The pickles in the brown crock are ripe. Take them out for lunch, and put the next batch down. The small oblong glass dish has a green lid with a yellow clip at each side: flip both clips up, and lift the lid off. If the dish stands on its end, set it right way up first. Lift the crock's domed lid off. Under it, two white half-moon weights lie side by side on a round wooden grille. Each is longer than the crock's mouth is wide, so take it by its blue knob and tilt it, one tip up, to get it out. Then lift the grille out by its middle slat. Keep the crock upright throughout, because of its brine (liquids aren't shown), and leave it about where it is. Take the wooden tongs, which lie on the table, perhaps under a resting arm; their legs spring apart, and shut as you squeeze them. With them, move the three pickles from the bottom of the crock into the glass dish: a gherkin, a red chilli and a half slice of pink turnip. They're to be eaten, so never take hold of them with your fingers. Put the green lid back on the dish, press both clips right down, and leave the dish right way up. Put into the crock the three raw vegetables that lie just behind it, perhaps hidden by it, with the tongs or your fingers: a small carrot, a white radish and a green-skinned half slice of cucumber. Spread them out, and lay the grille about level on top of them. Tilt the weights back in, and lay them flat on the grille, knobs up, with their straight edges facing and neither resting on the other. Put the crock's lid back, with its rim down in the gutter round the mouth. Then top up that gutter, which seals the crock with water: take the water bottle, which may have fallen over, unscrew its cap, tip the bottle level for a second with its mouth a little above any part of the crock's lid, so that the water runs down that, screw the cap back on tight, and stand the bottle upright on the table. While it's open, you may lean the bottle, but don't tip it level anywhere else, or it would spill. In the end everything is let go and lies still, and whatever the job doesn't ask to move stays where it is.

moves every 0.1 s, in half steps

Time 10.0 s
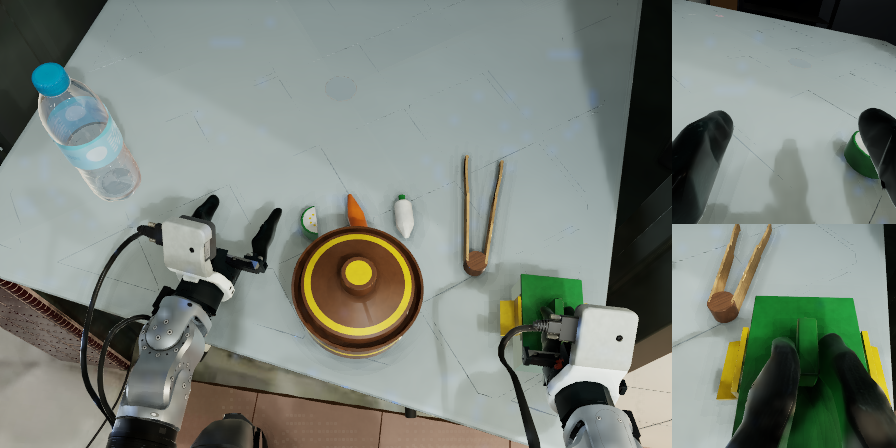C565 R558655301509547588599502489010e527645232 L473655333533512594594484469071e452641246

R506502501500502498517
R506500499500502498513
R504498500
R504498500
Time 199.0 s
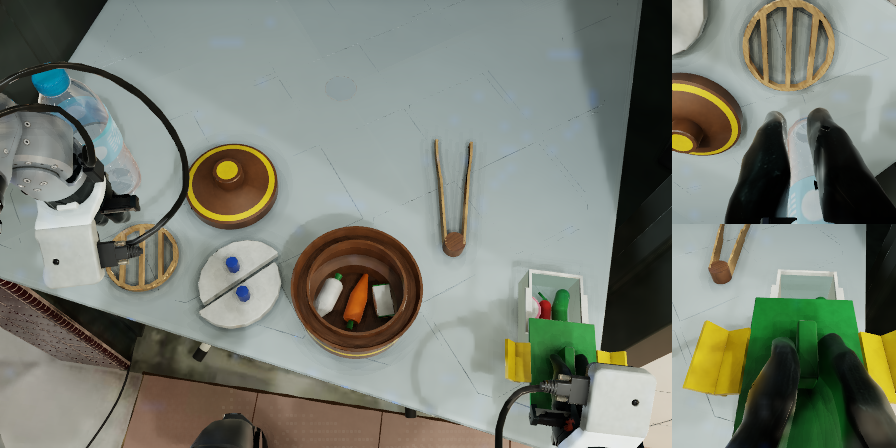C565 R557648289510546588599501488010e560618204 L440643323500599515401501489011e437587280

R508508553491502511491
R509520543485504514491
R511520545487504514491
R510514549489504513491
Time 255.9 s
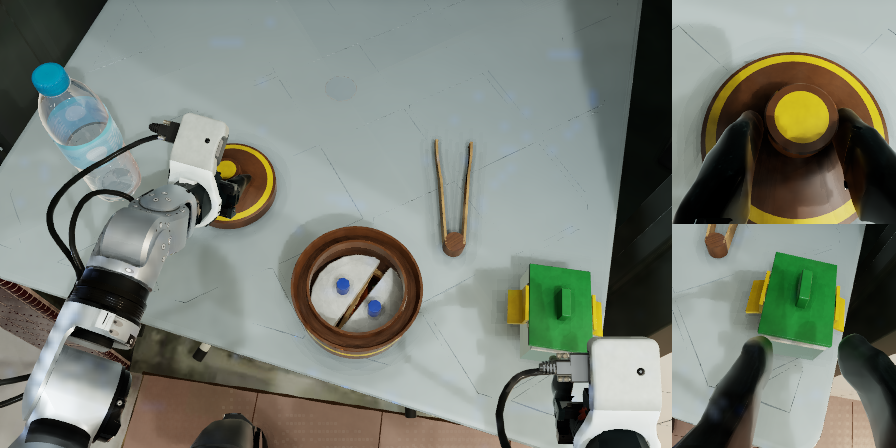C565 R558642285512561578599486496034e563615209 L466661348522567571595501470037e446622274

L506496503500502500463
L504496502500502500466
L504496502500502500465
L504496502500502500465
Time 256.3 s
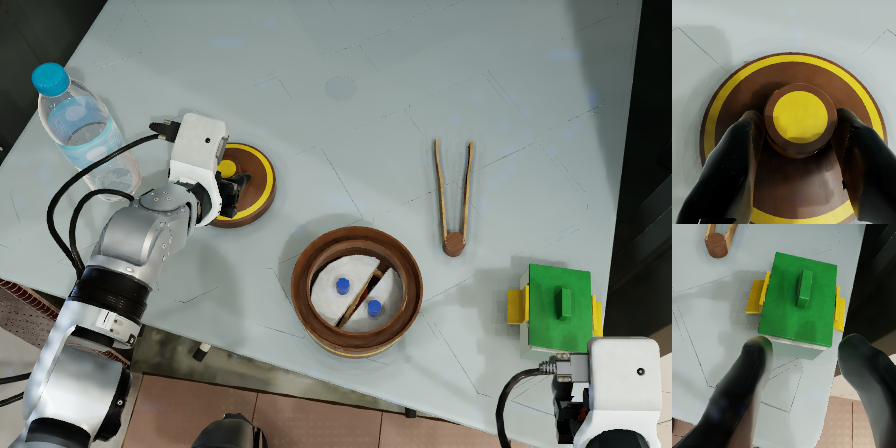C565 R558642285512561578599486496034e563615209 L466661348522566571595501470036e446622274

L502496502
L502496502
L502496502
L502496502
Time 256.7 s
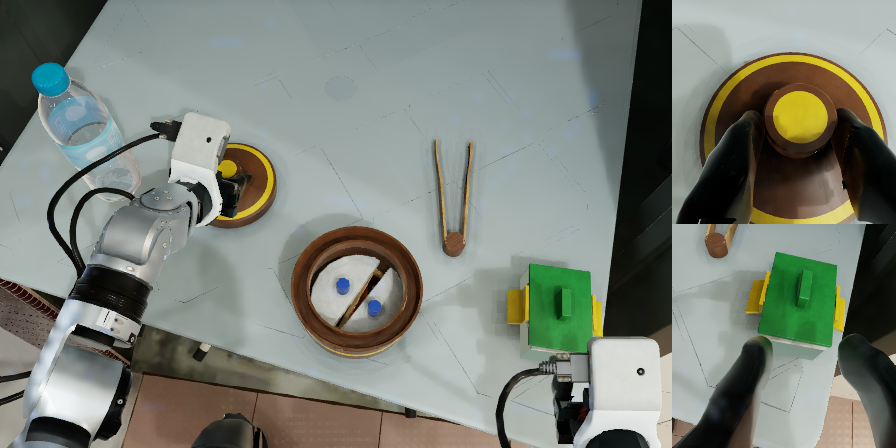C565 R558642285512561578599486496034e563615209 L467661348522567571595501469036e446621274

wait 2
L505454493502504500490
L508410485502508500490
L518382466502518498490
L524386449498524498490
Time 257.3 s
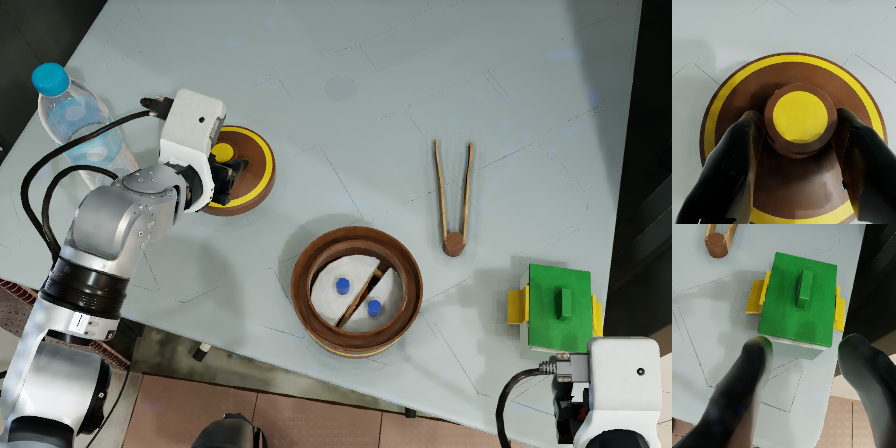C565 R558642285512561578599486496034e563615209 L468646345526566570593503463036e442619275

L533392436498532498490
L536396429498538498490
L535428423498540498490
L537454421498540498490
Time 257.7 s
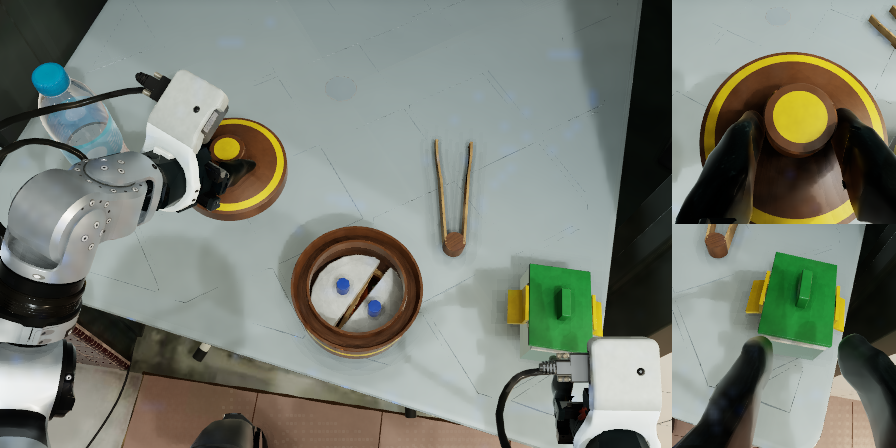C565 R558642285512561578599486496034e563615209 L474629334541566563582503443036e437614275

L528480442498528498490
L523494441496530498490
L525502435496534498490e462490482
L518504450498526498490e464488484
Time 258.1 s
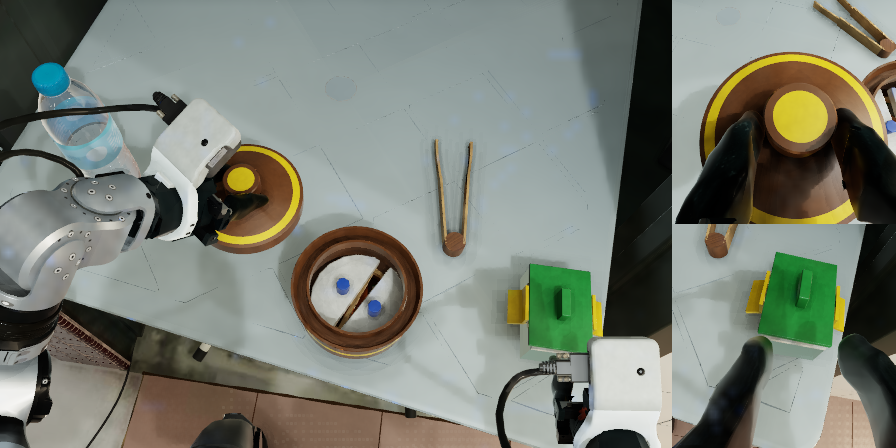C565 R558642285512561578599486496034e563615209 L478627324552567553569504428036e433613274

L530508444498530496490
L535510436498534496490
L523506451498526498490
L523508453498524496490e476490485
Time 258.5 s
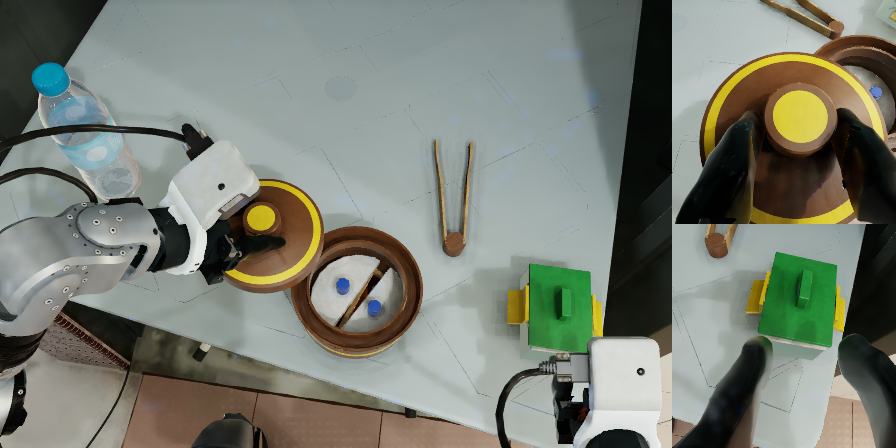C565 R558642285512561578599486496034e563615209 L483628314561567543555503417036e429612271

L519514454498524496490e474490483
L522516449498526496490
L518510468497516494490
L511508477498510496490
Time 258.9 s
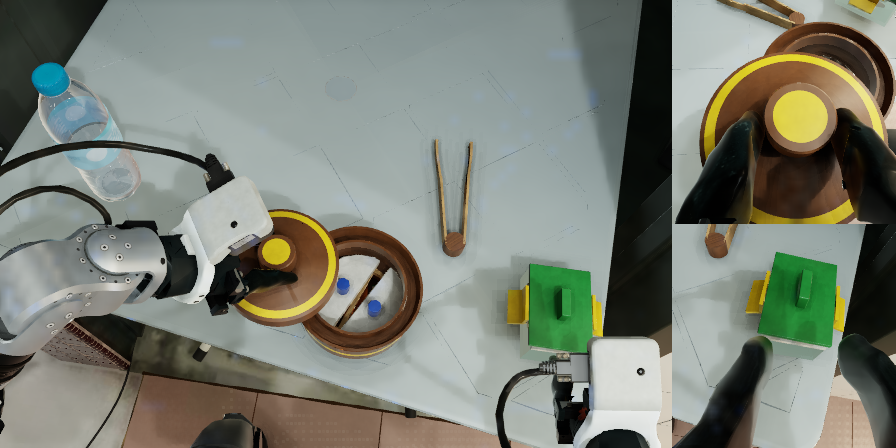C565 R558642285512561578599486496034e563615209 L487630307566567533543503410036e426611269

L506510481498508498490
L506512479498510498490
L504510485498508498490
L503508490500506498490
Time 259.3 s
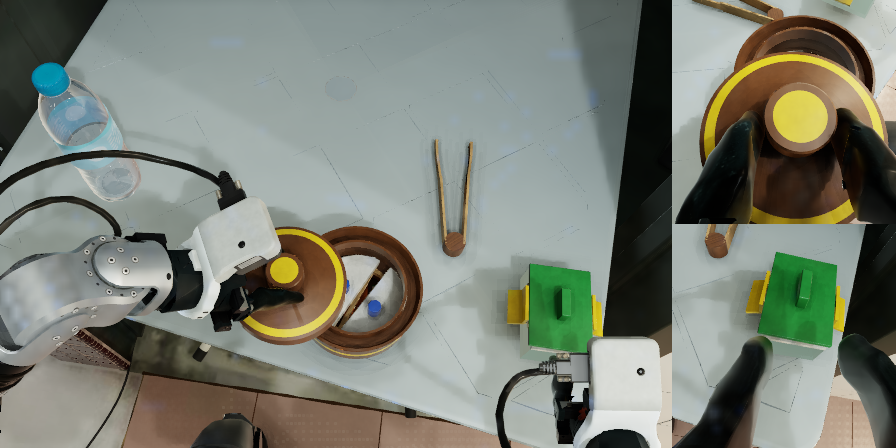C565 R558642285512561578599486496034e563615209 L489632302569567528536502407036e425611269

L501506492500504498490
L501506492500504498490
L501506492500504498490
L499506494
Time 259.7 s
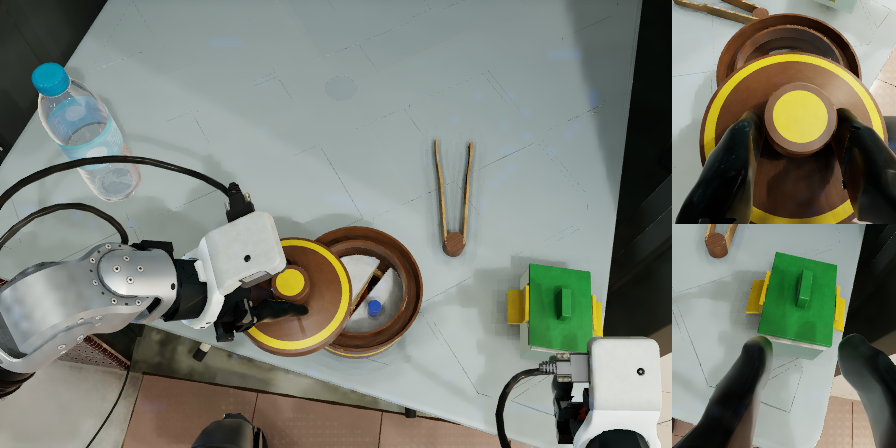C565 R558642285512561578599486496034e563615209 L490633300570567524531502405036e425612268

L496504500
L494502505
L495500507
L495500507
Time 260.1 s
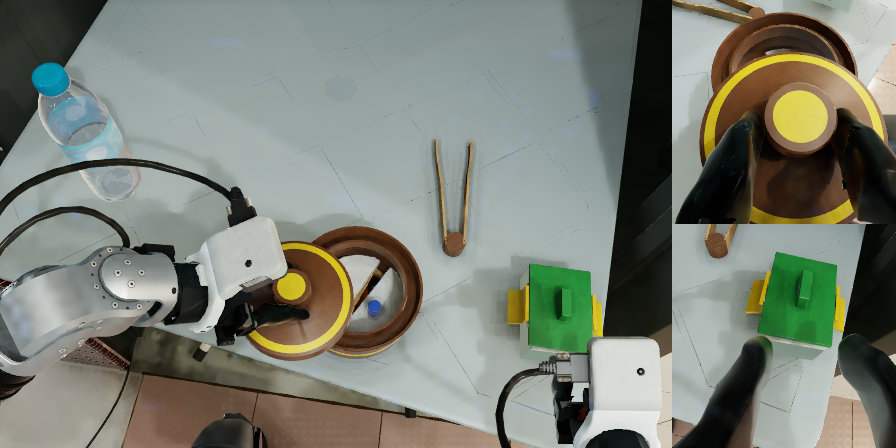C565 R558642285512561578599486496034e563615209 L490633299570567524530503405036e425612268

L495502507
L495500507
L497498506
L498498504
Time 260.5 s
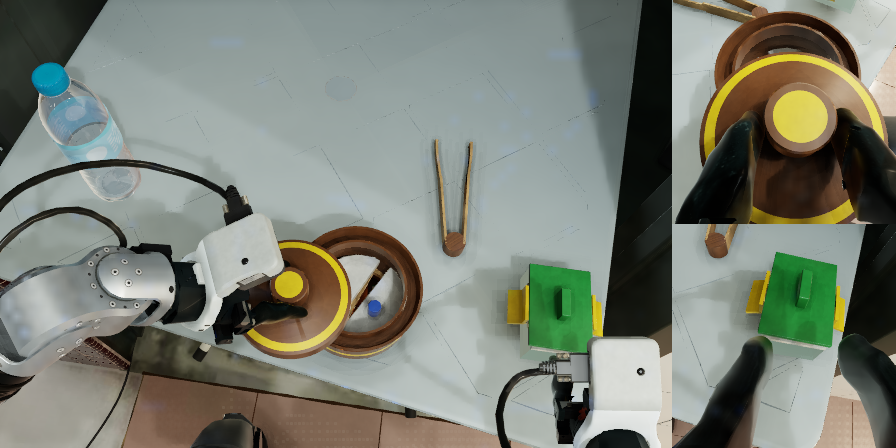C565 R558642285512561578599486496034e563615209 L490634300570567524531502405036e425612268

hold
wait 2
L527502509
L557504520
L556506518498502500490
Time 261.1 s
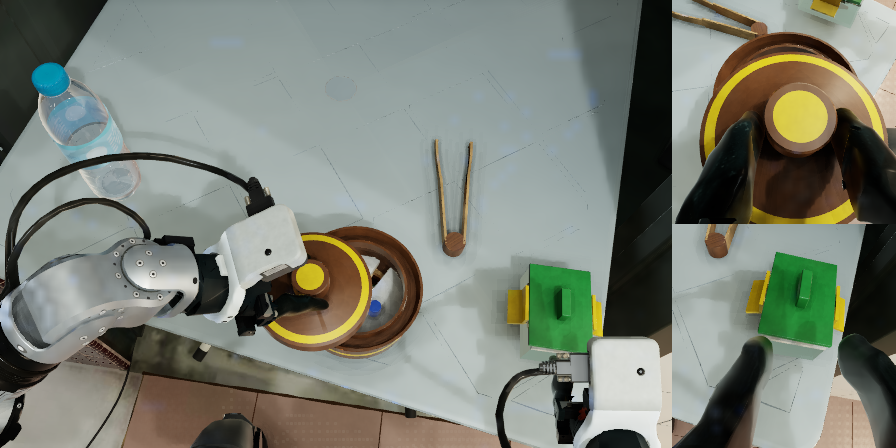C565 R558642285512561578599486496034e563615209 L496633302572565524531501405036e430613271

L547510521
L545510521
L550506518
L536506514500498502490
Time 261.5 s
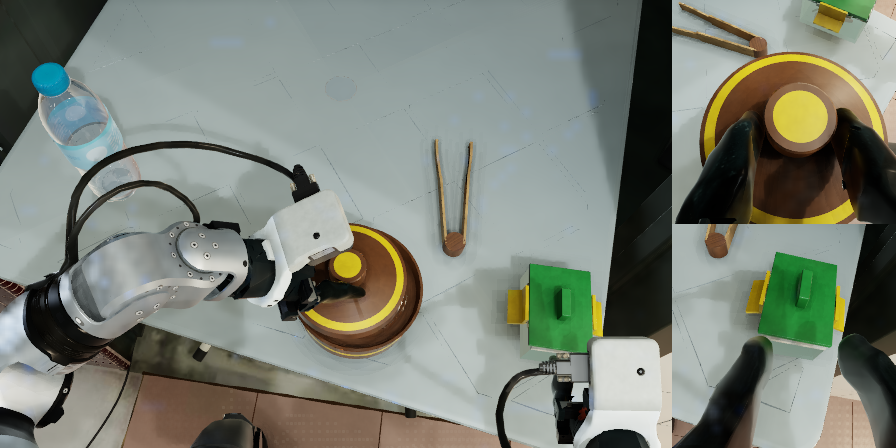C565 R558642285512561578599486496034e563615209 L504634305571566524531500405036e437614276

L519512508
L508518503
L504512502
L504512500
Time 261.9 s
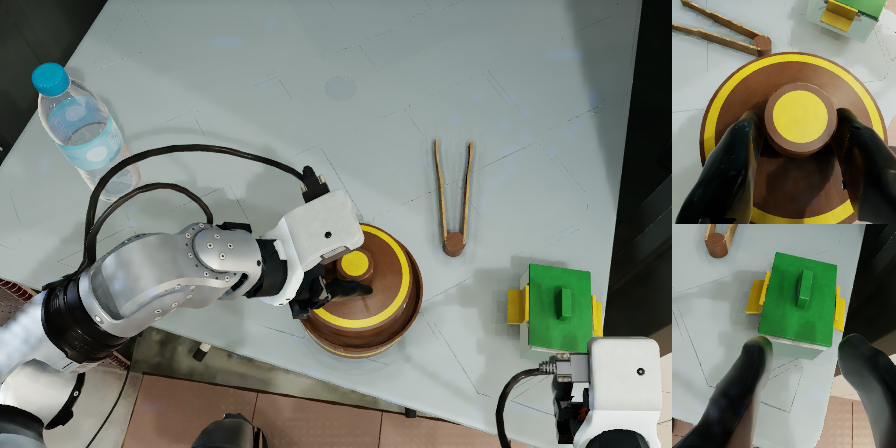C565 R558642285512561578599486496034e563615209 L505637306570566525533501406036e439615276

L506512497
L504516498
L504514498
L506514495
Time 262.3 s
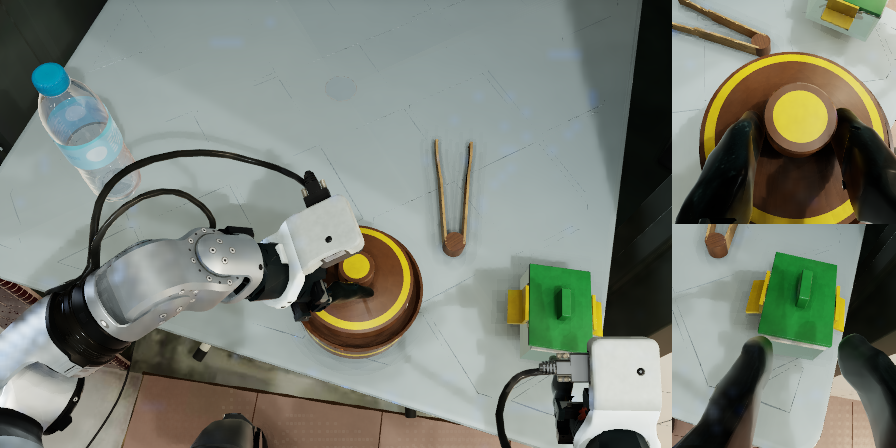C565 R558642285512561578599486496034e563615209 L506639306571566525532500405036e439616275

L502518496
L502514498500502502514
L502504500502502500513
L502502498500502500511
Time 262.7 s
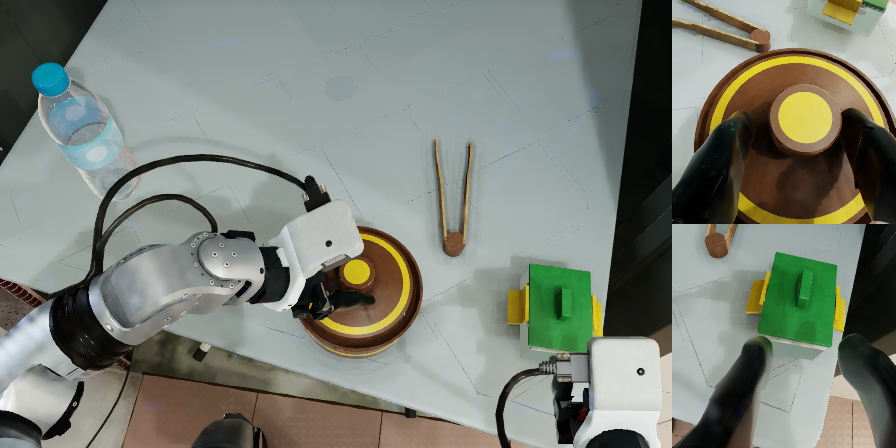C565 R558642285512561578599486496034e563615209 L506641306571566525532501405047e438617275

L502502496
L502502496
L502502496
hold
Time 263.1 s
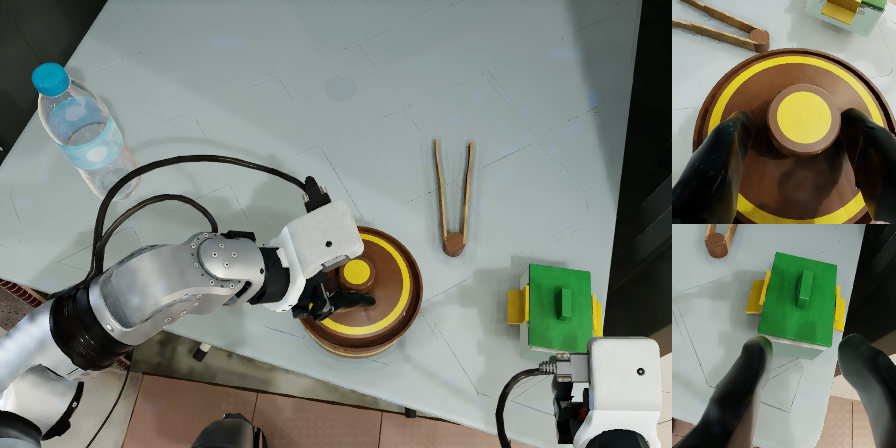C565 R558642285512561578599486496034e563615209 L506641306571566524532500405048e438617274

hold
hold
hold
hold
L496478496
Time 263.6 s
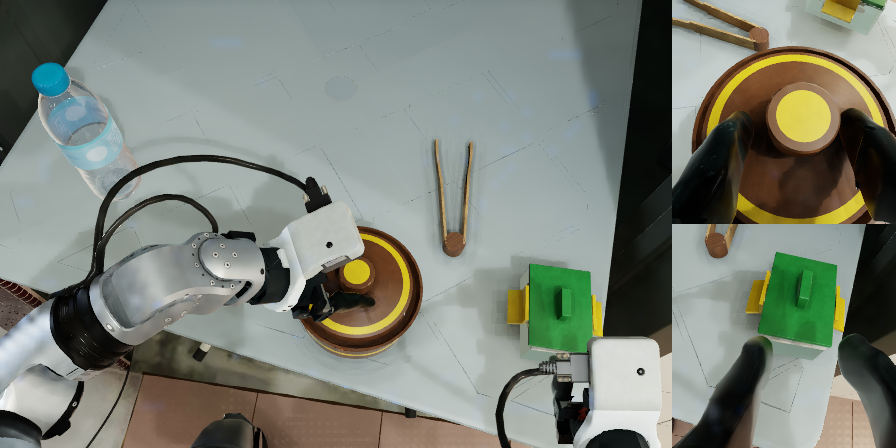C565 R558642285512561578599486496034e563615209 L506641306571566524532501405048e438616275

L489458495
L483444492
L481444494
L485464496
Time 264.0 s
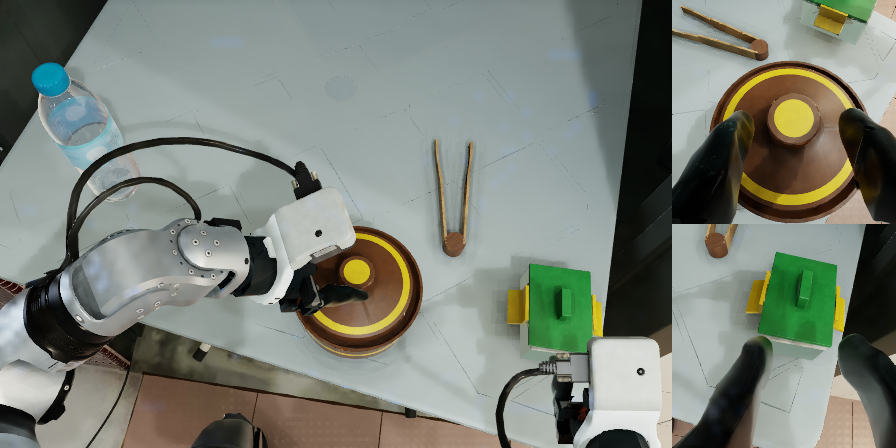C565 R558642285512561578599486496034e563615209 L504632305571566524531501405048e437613276

L492484499
L496496500
hold
hold
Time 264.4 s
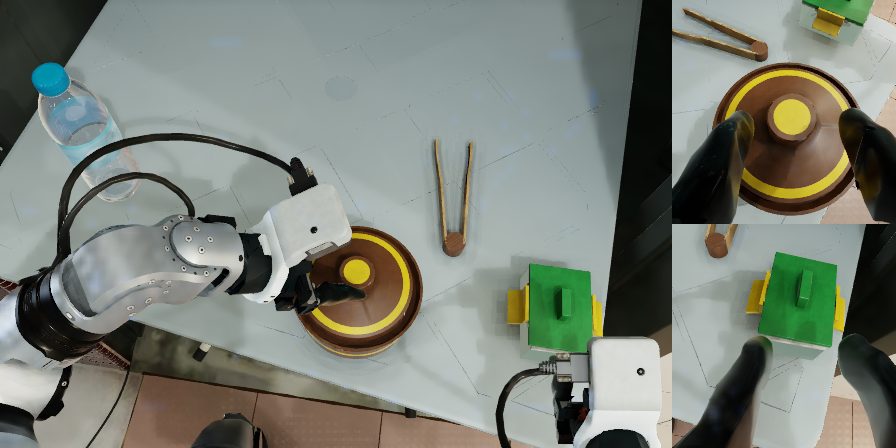C565 R558642285512561578599486496034e563615209 L503631305571566524531500405048e437613276

hold
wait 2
L475502511504484498500
L450506522509470495500
L435510526511462493507
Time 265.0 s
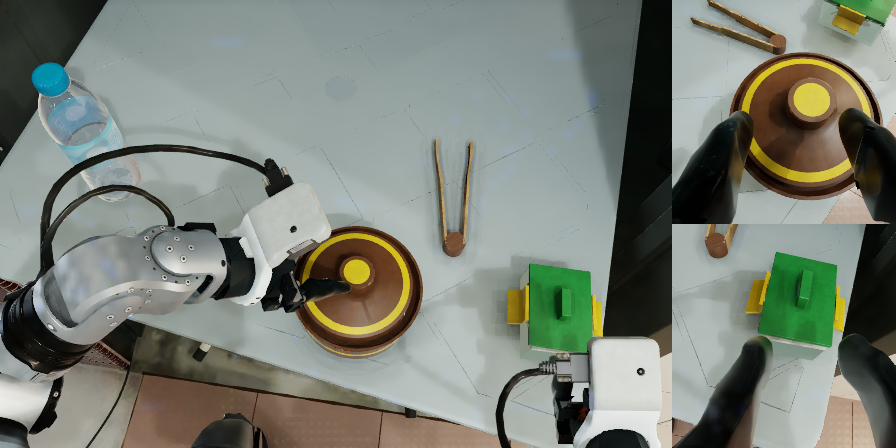C565 R558642285512561578599486496034e563615209 L497633307569564534542502409049e434615273

L433508528515460492507
L433506528515458492507
L433506530515458490500e462524450
L433506530515460490506e466520450
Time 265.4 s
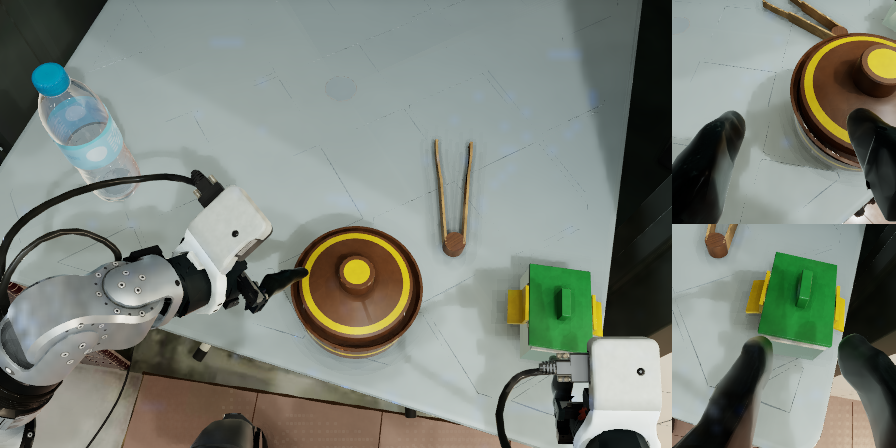C565 R558642285512561578599486496034e563615209 L484635312559559555565507424058e428621264

L433508530515460490500
L435506528517460490505
L427506533517456494500
L427508533517456494500
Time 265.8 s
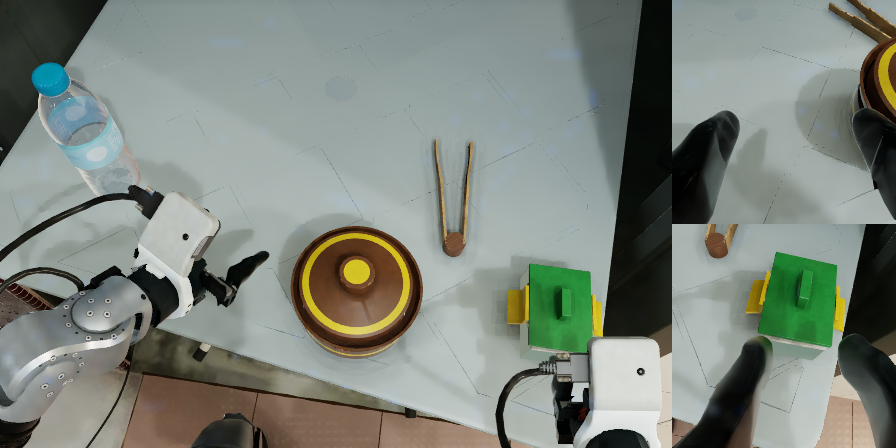C565 R558642285512561578599486496034e563615209 L472638317546551573582508443064e424625255

L429508532517456492500
L429510530515458492505
L427512531515456494505
L425514529515456494500
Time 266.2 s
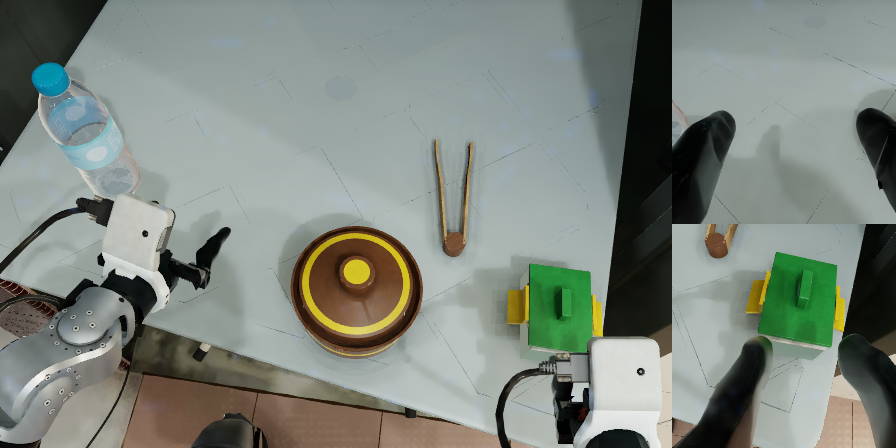C565 R558642285512561578599486496034e563615209 L460640322527543587594508467068e425629248

L425516527515456494500
L423516527513456494500
L424516525513458494500
L451512514508472497500
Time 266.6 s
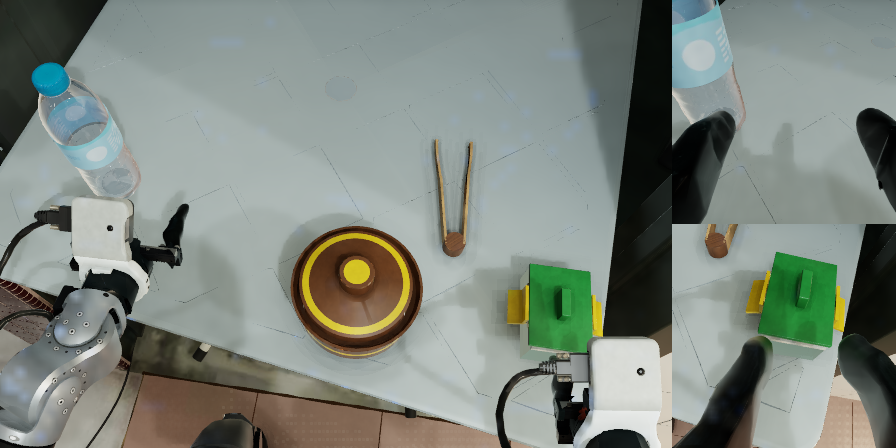C565 R558642285512561578599486496034e563615209 L448642327505535594600505493069e428633245

L455512511508476499500
L457512511508476497500
L455514511508474497500
L472512505504484500500
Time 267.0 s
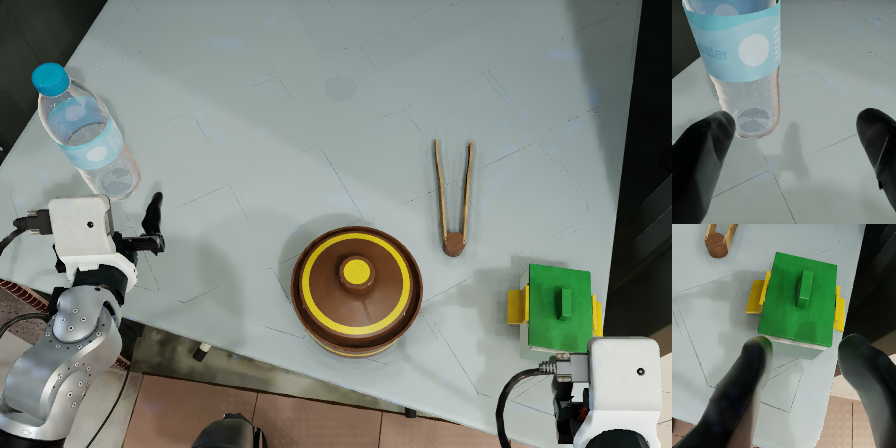C565 R558642285512561578599486496034e563615209 L440644330492531595600503508069e430634244

L478510504504486500500
L480506504504488500500
L480506504504488500500
L484504504504490500500
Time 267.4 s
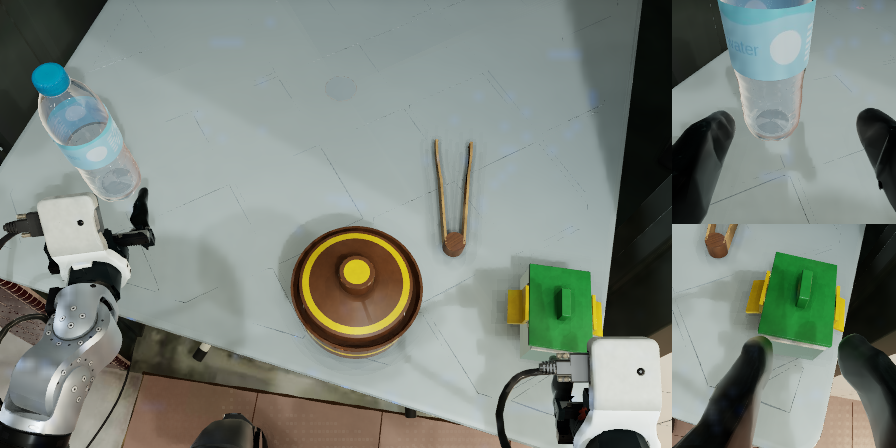C565 R558642285512561578599486496034e563615209 L436645331484529594599501516069e431635245

L488506503504492500500
L488504503504492500500
L488504503504492502500
L490504503504492502500
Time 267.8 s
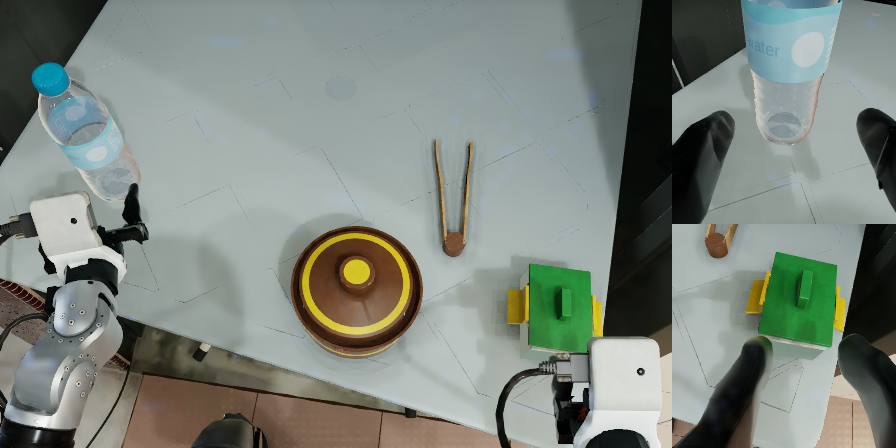C565 R558642285512561578599486496034e563615209 L433645332479528594598500522069e432636245

L496504500
L502502500
L506500499
L508500499
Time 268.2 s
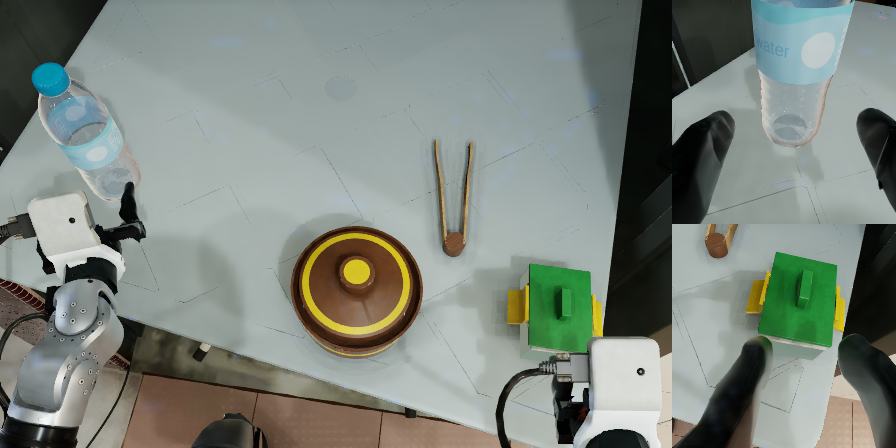C565 R558642285512561578599486496034e563615209 L432646332477527594597500524069e433636246

L508500497
L508502497
L508500497
L506502497
L504502498
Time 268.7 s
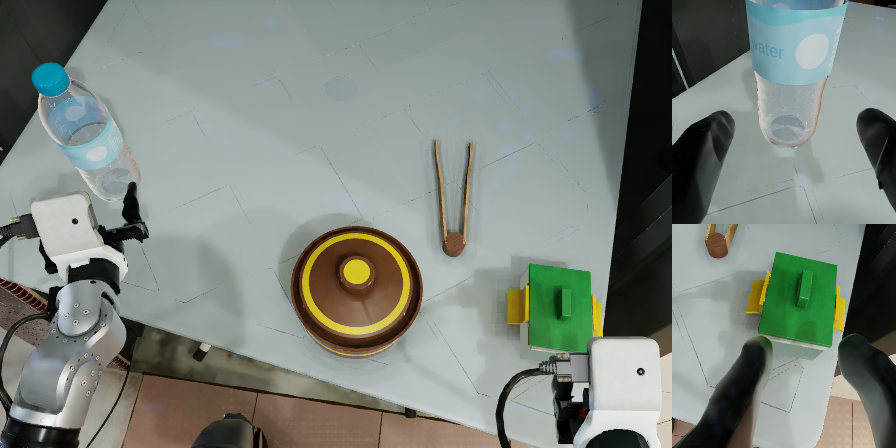C565 R558642285512561578599486496034e563615209 L433645332478526594597500523069e433636246

hold
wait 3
L495506523
L491512543
L487518558
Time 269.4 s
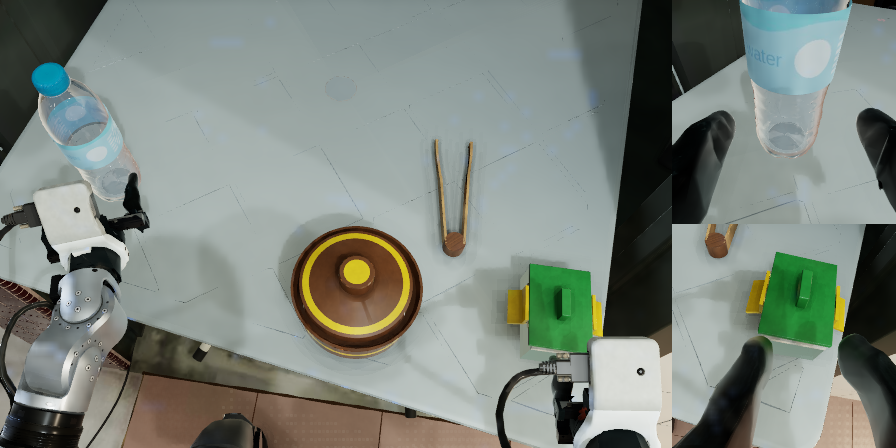C565 R558642285512561578599486496034e563615209 L433646335478526594597500523069e434636248

L485522558
L484520554
L487518546
L490514533
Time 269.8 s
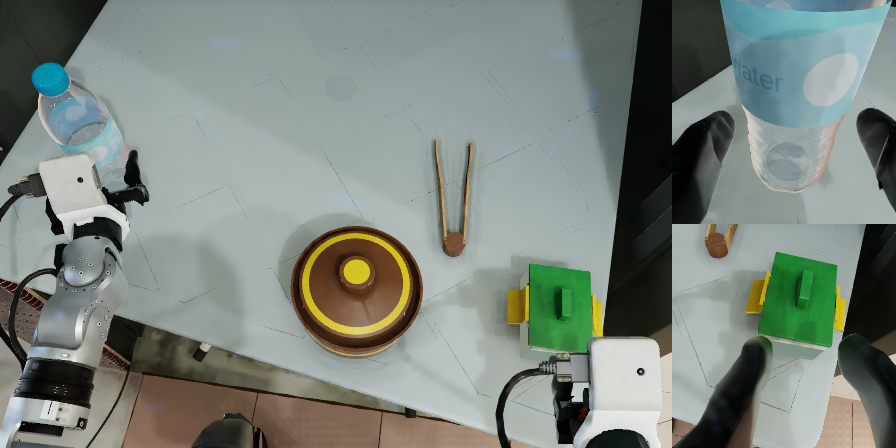C565 R558642285512561578599486496034e563615209 L430649346477526594597500523069e437633258

L493510527
L495506525
L497504525
L496502521
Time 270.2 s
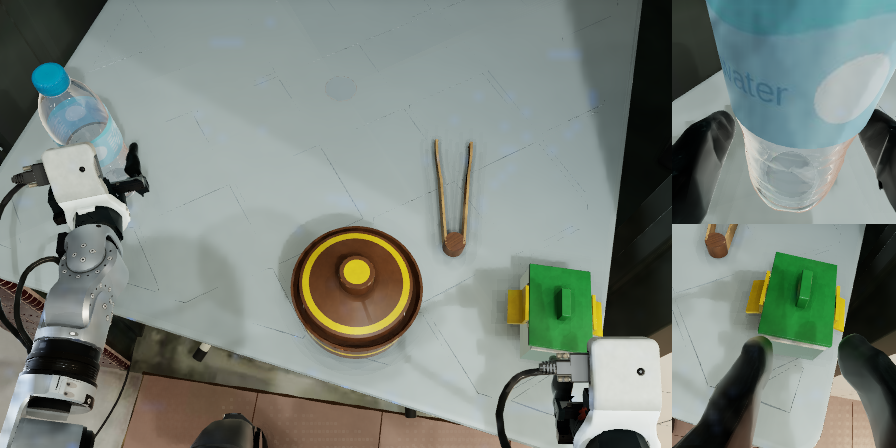C565 R558642285512561578599486496034e563615209 L429651349477527594597501524069e438631262

L496502521
L498498516
L498498516
L500498516
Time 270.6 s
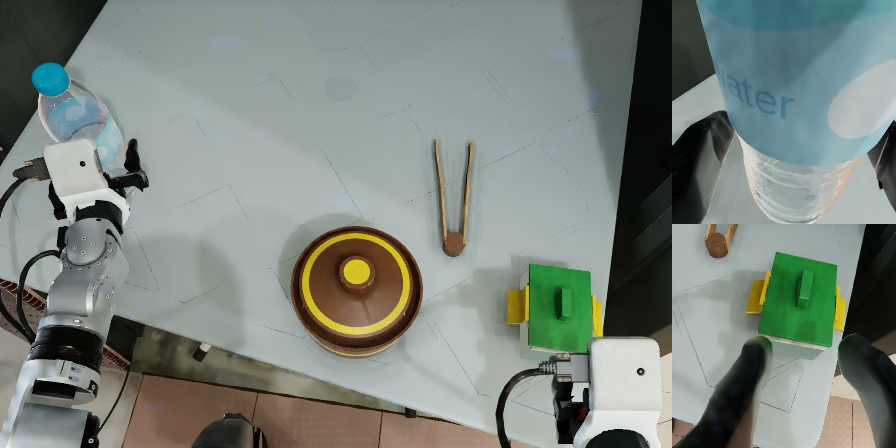C565 R558642285512561578599486496034e563615209 L428652352477527593597501524069e439629264

L500496514500502500460
L501494508500502500460
L501492506500502500460
L501492506502502500460
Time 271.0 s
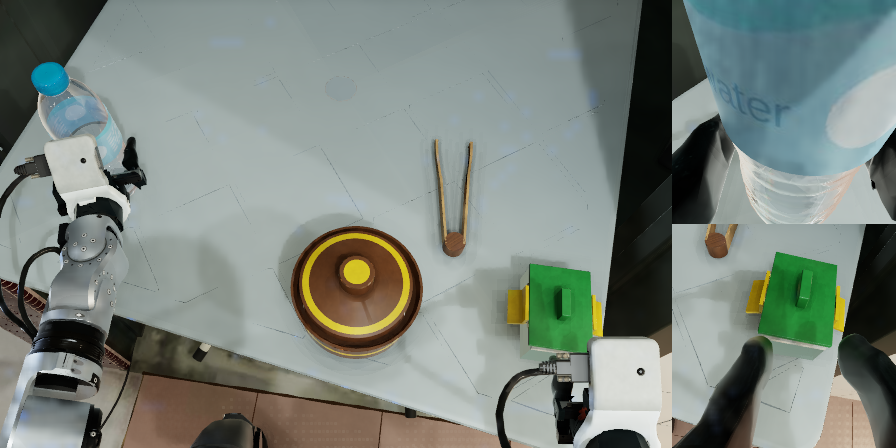C565 R558642285512561578599486496034e563615209 L428653352478527594597501523062e440629266

L501492506502502500460
L501492506
L500492504
L500494504
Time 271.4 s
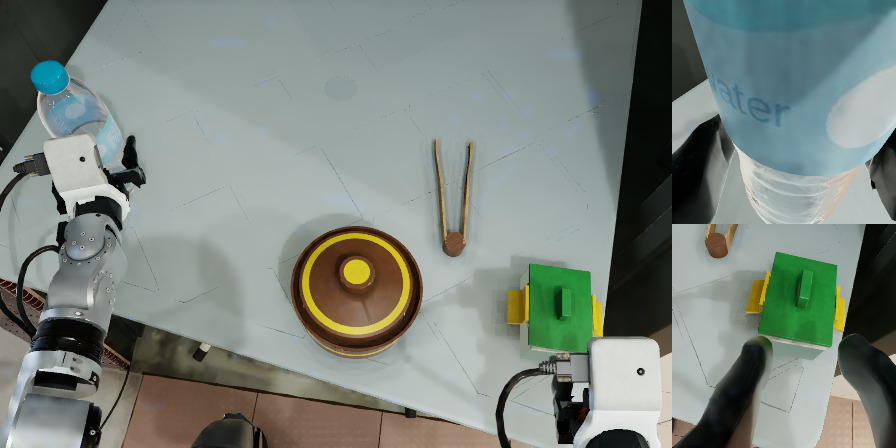C565 R558642285512561578599486496034e563615209 L428652353478527594597500523062e440628266

L500496502
hold
hold
hold
R478486515498490502500 L514484498501504506490
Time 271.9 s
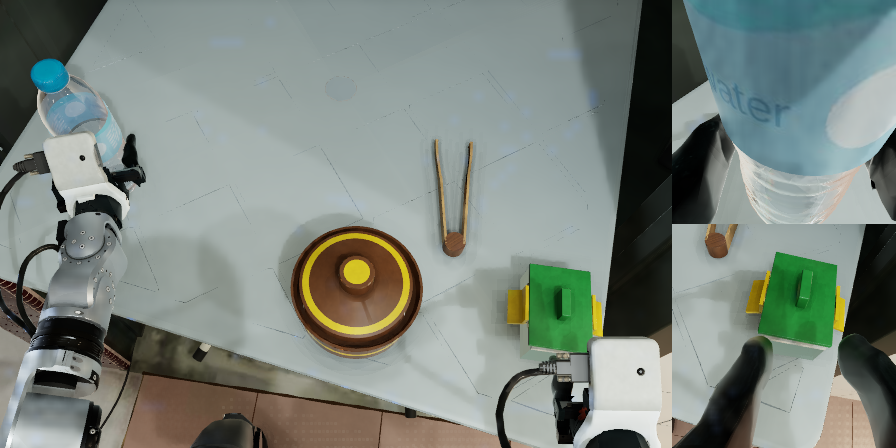C565 R557642285512561578599486496034e564615210 L429652353479527594598501522062e440628266

R455472529496478502500 L526468497503510512490
R445470532494474503500 L532464496504514514490
R445476530492474503506 L540476495504516518490
R443476533493472505506 L545488493504518522490
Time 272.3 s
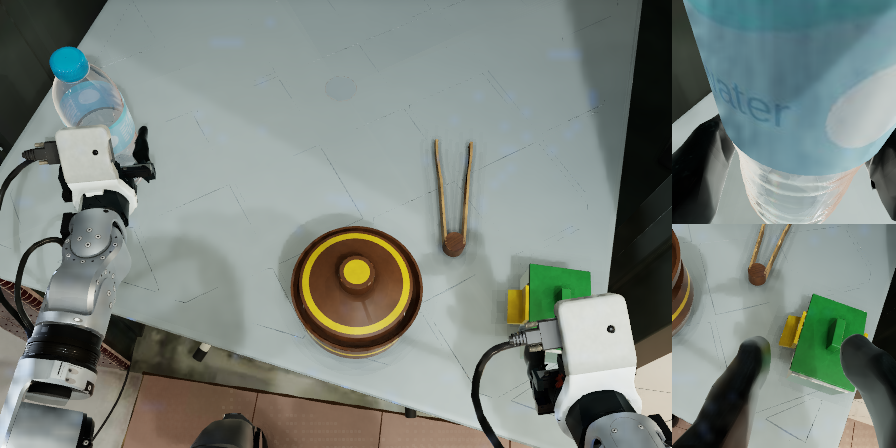C565 R548635292499561579598485513038e568609219 L435646353485522596599508514062e438629264

R447476532493474505500 L543494493504518522490
R445478530491474505500 L545496493506520521490
R443478533491474505500 L545494493507520523490
R449482528491476505500 L543494493506518521490
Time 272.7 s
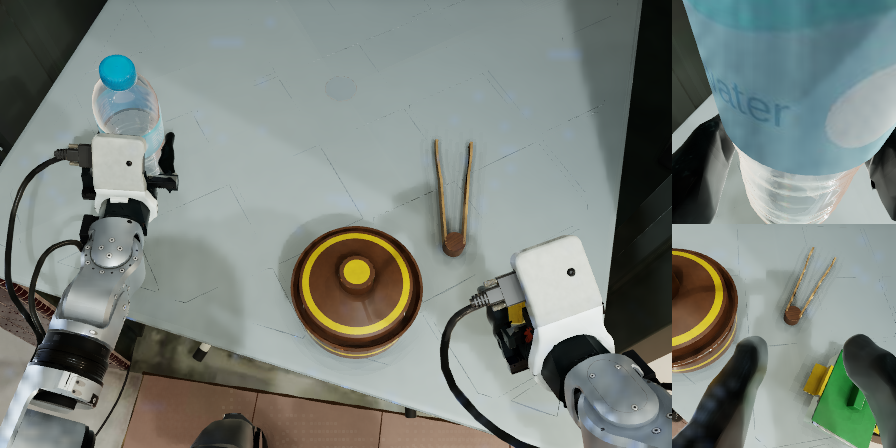C565 R537626300484560578594485531039e570600231 L443645352494517598598521502062e438630263

R451494526485476506507 L543494493506518521490
R449492528484474502507 L545494493506520521490
R453486530488474499500 L543496493506520521490
R457486529488476499500 L543494493506520521490
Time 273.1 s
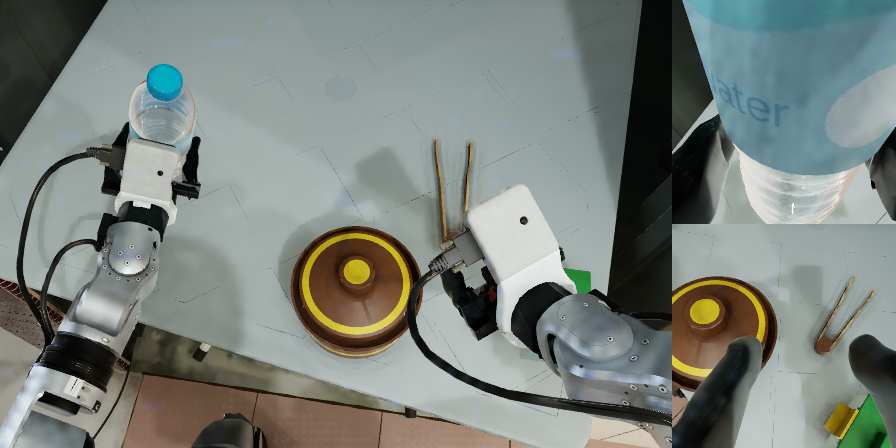C565 R526622305469564571587489548045e567601245 L451644351505513599594533491062e438630262

R456478533490474499500 L545496493506520521490
R458472537494476499500 L541494493506518519490
R460472537494476499500 L543494493506518521490
R456468541494476499500 L546488495508520521490
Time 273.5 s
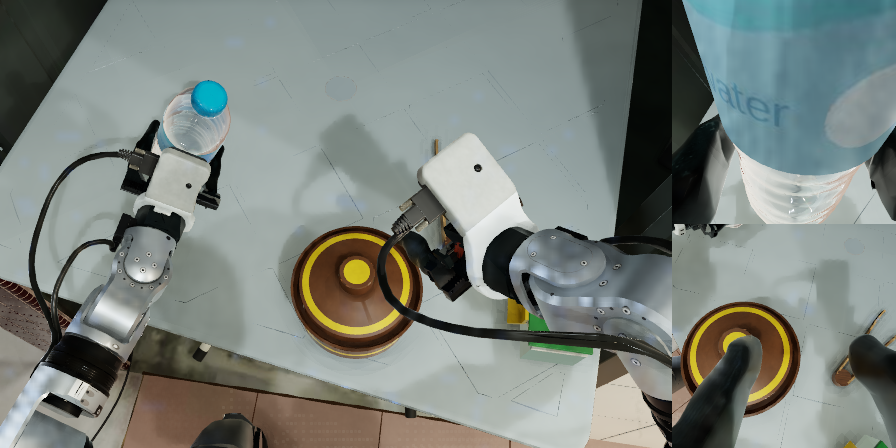C565 R517617311456566561577492564045e561598256 L459643350515512598587545481062e437630262

R458466541496478498500 L546488495508518521490
R459466543496478498500e464450538 L546490495508518519490
R455466543498476500500e460446535 L548490495508520521490
R453466544498476500500 L542490495508518519490
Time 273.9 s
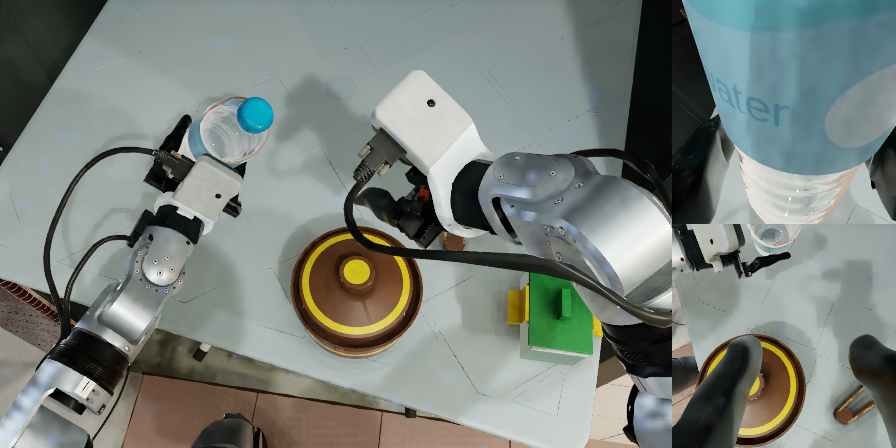C565 R509611317448567553567494574045e555591264 L466642349525510596579555474062e438629263

R473482529500486500500 L544490495508520521490
R496490517 L546490495506518521490
R501490506 L542490497506518519490
R500488504 L524494499503510512490
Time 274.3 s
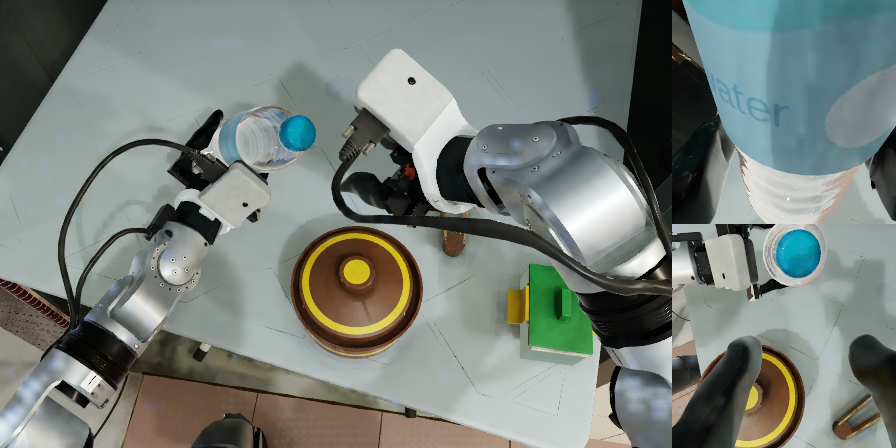C565 R505610320445568548562495578045e552589266 L475640348536510593567566467062e438628266

R500488504 L516498500503506510490
R500488504 L514496500505506507490
R498488504 L516494500505506507490
R498492502 L516496500503506508490
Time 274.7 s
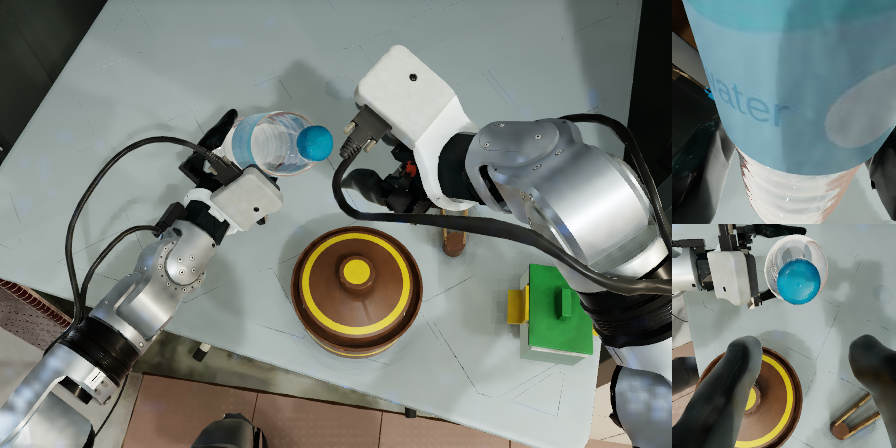C565 R506609320445567549562494578045e552588266 L478640347541510591562570465062e438627266

R498494502 L514496500503506508490
R498498500 L514494500503506508490
L512494503503504508490
L506494503
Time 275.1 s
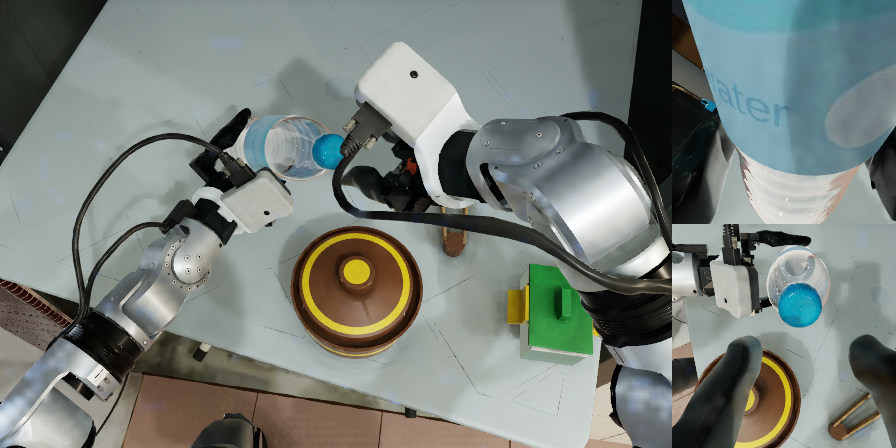C565 R506609321445567550562494578045e552588266 L482640347544511589556574463062e439626267

L500496504
L498498502
L498496504
L496494504
L496496504
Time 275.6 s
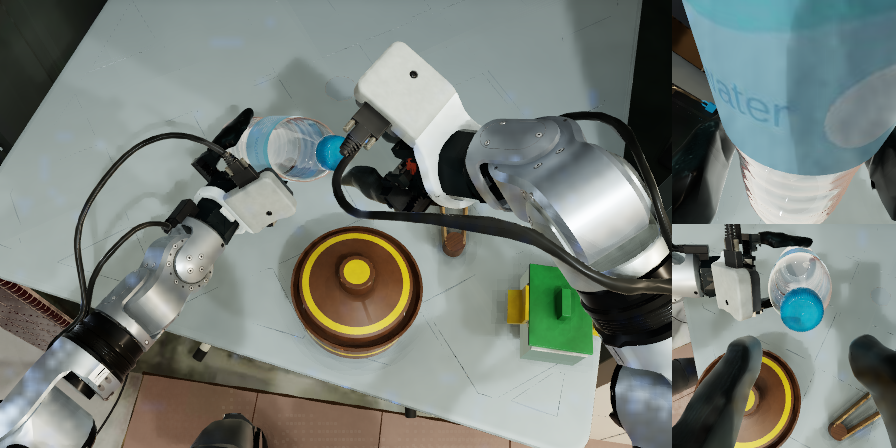C565 R506609321445567550562494578045e552588266 L482640347544512589556574463062e439626268

L496496504
L496496502
hold
hold
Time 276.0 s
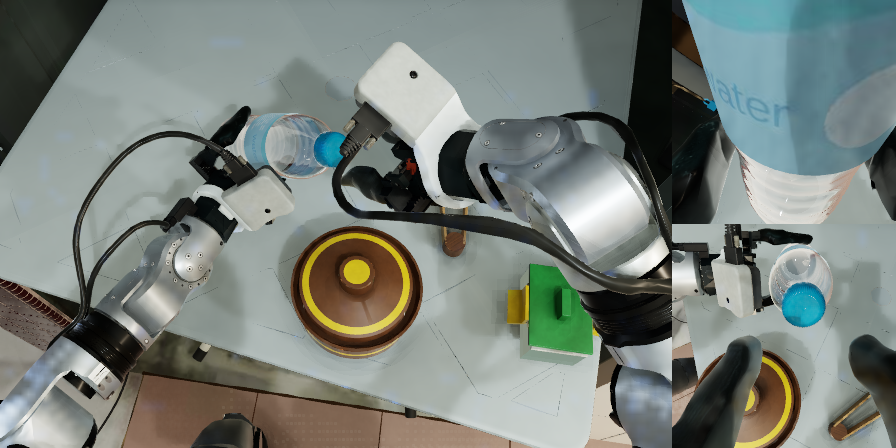C565 R506609320445567550562494578045e551588266 L481640347543511589556574463062e439626268

hold
hold
R487514512
R476524523500498502500
R475528527
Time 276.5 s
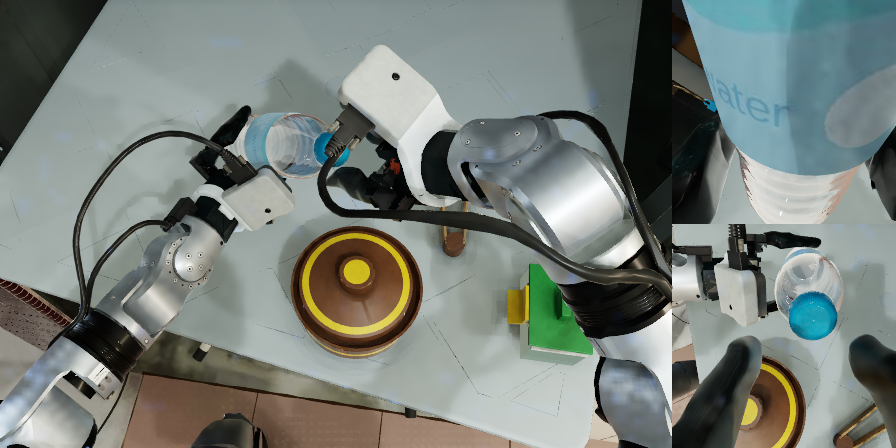C565 R502611322443567548561495579045e549590268 L481639347544511589556574463062e439626268

R485524526
R488520519
R492518517
R494514515
